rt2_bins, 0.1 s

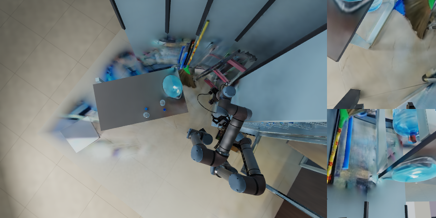R 197 410 228, 2 93 -36, -100 3 0, 87. L 198 528 350, 0 -1 -100, 99 13 0, 50. Camera -272 614 1488, 6 9 -99, 82 -58 0

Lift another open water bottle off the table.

0 128 128 128 128 128 128 1 114 152 122 128 128 155 108
